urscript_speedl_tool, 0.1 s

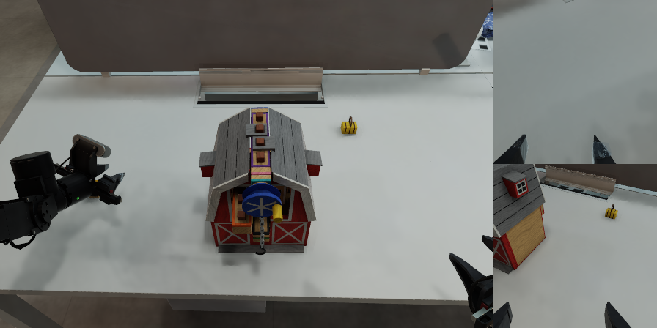R 306 486 235, -42 31 85, 90 0 44, 60. L -321 618 502, 37 50 79, 88 10 -47, 44. Camera 701, -3 77 64, 100 3 0

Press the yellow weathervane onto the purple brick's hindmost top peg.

speedl(in_tool([0.000, 0.000, 0.000, 0.00, 0.00, 0.00]), a=5) # right
rq_move(81) # right
speedl(in_tool([-0.045, -0.067, -0.087, 0.49, 0.25, -0.40]), a=5) # left
rq_move(130) # left
